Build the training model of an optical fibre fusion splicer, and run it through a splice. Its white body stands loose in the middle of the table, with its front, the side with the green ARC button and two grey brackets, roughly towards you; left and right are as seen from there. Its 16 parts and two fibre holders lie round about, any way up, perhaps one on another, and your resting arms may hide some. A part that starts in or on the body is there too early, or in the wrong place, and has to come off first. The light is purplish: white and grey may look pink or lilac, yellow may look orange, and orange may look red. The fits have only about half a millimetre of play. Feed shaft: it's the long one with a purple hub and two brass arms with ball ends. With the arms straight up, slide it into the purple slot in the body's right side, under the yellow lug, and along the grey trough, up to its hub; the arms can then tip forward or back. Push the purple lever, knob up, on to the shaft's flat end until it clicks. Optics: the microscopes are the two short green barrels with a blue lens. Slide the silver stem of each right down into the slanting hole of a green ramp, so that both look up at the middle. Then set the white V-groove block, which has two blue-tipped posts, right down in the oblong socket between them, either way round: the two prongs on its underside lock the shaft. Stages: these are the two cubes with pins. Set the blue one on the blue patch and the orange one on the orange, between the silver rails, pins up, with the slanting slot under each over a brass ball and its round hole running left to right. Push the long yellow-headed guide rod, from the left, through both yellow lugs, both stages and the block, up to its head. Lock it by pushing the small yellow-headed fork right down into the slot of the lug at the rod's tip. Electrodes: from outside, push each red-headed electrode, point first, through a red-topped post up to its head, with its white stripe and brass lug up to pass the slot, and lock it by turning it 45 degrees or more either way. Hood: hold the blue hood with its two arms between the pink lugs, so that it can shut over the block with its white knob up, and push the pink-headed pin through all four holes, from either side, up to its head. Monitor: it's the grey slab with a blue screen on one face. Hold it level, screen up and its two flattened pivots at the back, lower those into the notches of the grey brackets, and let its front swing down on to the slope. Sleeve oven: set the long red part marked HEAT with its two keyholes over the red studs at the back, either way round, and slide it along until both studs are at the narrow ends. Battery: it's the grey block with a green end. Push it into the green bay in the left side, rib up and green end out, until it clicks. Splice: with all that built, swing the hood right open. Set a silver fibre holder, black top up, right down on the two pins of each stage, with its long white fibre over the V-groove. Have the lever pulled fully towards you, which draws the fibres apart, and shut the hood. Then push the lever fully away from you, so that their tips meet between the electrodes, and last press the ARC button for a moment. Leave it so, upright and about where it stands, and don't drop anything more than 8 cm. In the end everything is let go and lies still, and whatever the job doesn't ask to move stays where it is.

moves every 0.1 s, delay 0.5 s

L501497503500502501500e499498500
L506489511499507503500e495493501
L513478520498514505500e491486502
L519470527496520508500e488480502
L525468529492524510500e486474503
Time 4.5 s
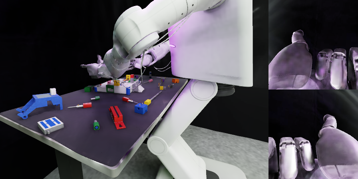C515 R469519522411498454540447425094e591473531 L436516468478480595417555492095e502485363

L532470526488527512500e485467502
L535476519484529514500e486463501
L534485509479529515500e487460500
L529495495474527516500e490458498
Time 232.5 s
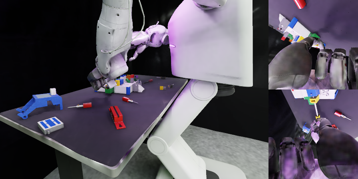C515 R488506445443582505580554527054e576469525 L465544418510584553403497523001e498441342

L501500504
L502500504
L501500503
L501500503
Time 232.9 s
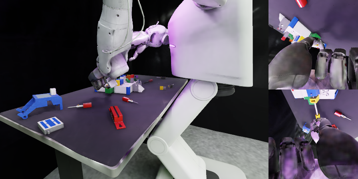C515 R488506445443582505580554527054e576469525 L465544419510584553403497523001e497441343

L501500503
L502500504
L501500503
hold
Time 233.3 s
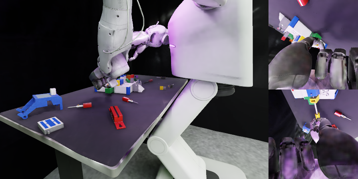C515 R488506445443582505580554527054e576469525 L466544421510584553403497523001e497441344

hold
hold
hold
L501500504
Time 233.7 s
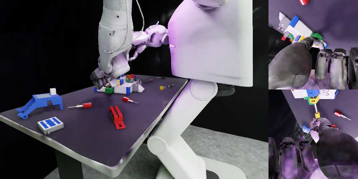C515 R488506445443582505580554527054e576469525 L466544422510584553403497523002e497441344

L502500507
L503500507
L502500507
L502500506
L502500505
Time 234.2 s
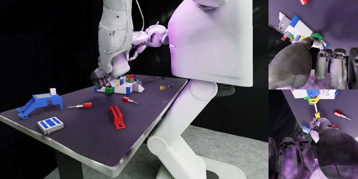C515 R488506445443582505580554527054e576469525 L466544423510584553403497523002e496441345

L501500505
L501500505
L501500504
L501500504e501503497
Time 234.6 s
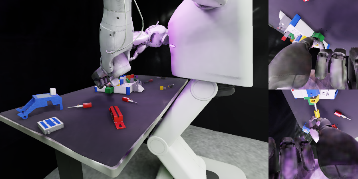C515 R488506445443582505580554527054e576469525 L467544426510584553403497523002e495441347

L501500504e501504497
hold
L501500502
L501500503
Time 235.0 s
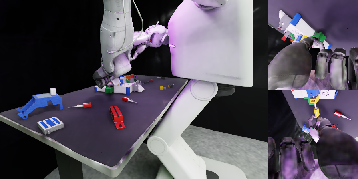C515 R488506445443582505580554527054e576469525 L468544428510584553403497523002e495442348

L502500503
L501500503
L501500503
L501500503
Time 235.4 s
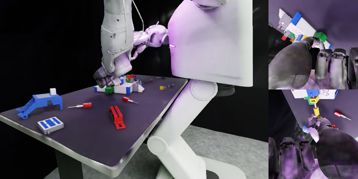C515 R488506445443582505580554527054e576469525 L468544429510584553403497523002e495442348

L501500504
L501500503
hold
hold
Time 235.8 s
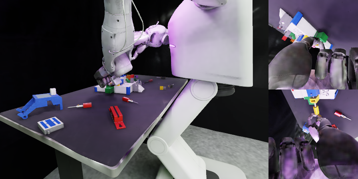C515 R488506445443582505580554527054e576469525 L469544430510584553403497523002e495443349

hold
hold
L500500502
L501500503
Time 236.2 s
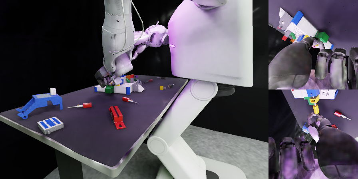C515 R488506445443582505580554527054e576469525 L469544431510584553403497523002e494443350

L501500503
L501500503
L501499503
L501499503
L501500503
L501500504
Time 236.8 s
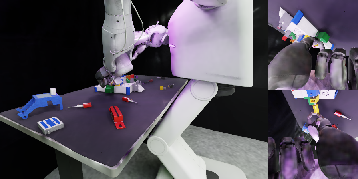C515 R488506445443582505580554527054e576469525 L469544432510584553403497523002e494443350

L501500503
L500500503e501504497
L501500503e501505497
L501501502
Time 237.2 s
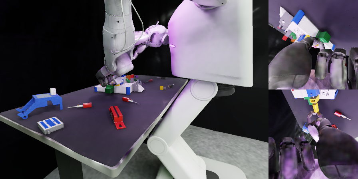C515 R488506445443582505580554527054e576469525 L470544434510584553403497523002e494443351

hold
hold
hold
hold
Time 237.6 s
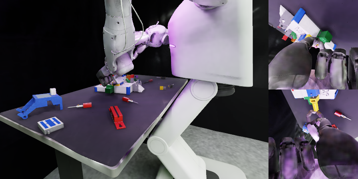C515 R488506445443582505580554527054e576469525 L470544435510584553403497523002e494444351

L499496496
L497493491
L496491490
L497490491
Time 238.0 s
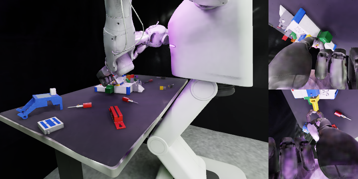C515 R488506445443582505580554527054e576469525 L470544435510584553403497523002e494443350

L497489492
L499494495
L500498499
hold
hold
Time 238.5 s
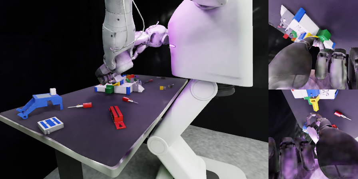C515 R488506445443582505580554527054e576469525 L469541432510584553403497523002e495442347

hold
R498498505498501499500e503501502
R494494518494505497500e511506505
R490491535489511495500e521511508
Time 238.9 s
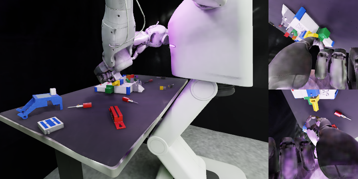C515 R488506445443582505580554527054e577470526 L469539431510584553403497523002e496440345

R490490550486515494500e528514509
R492490561484517494500e534514510
R496491565485516495500e535512509
R500493562487514496500e533509507
R503495551490512497500e526506505
R504497531494507498500e516503503
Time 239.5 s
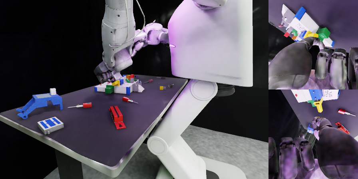C515 R484502459448585500585552507054e584473528 L469539431510584553403497523002e496440345

R502500511498502499500e506501501
R501501502
hold
hold
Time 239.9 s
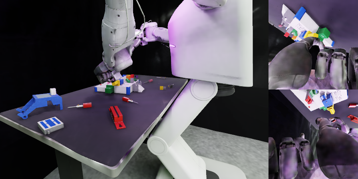C515 R482498484452588493586545478054e596477531 L469539431510584553403497523002e496440345

hold
L524478528504514501500e499493505
L583430575511546505500e498476514
L565445556509536505500e499481511
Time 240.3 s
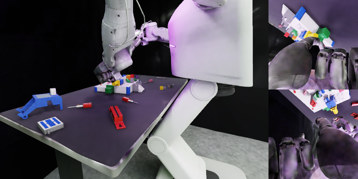C515 R483498487453588492586544476054e599477532 L469539431510584553403497523002e496439346

L581443537507540507500e501477512
L596442528506546508500e502474512
L548470511503523505500e501486507
L508496501500504501500
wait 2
